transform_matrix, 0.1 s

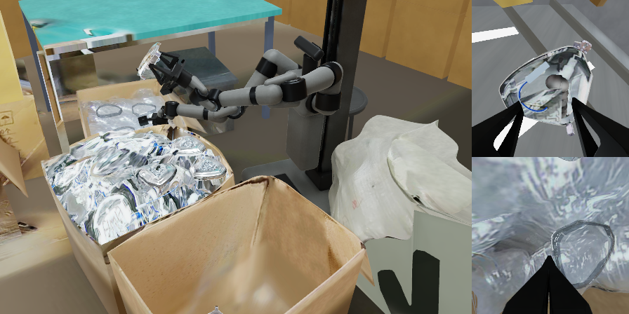R 549 -441 343, 24 -37 -90, -2 -93 38, 0. L 595 23 906, 75 -31 58, 53 80 -26, 67. Camera 838 1499 1514, -28 -78 -56, -94 34 0
right matrix: 0.970 -0.022 0.242 0.549 0.071 -0.927 -0.369 -0.441 0.232 0.375 -0.897 0.343; gripper: 0.000
left matrix: 0.385 0.535 0.752 0.595 -0.508 0.803 -0.311 0.023 -0.771 -0.262 0.581 0.906; gripper: 0.067

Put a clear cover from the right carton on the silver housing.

right matrix: 0.969 -0.021 0.246 0.549 0.074 -0.927 -0.369 -0.446 0.236 0.375 -0.896 0.339
left matrix: 0.385 0.536 0.751 0.595 -0.506 0.803 -0.314 0.024 -0.772 -0.259 0.581 0.908; gripper: 0.027
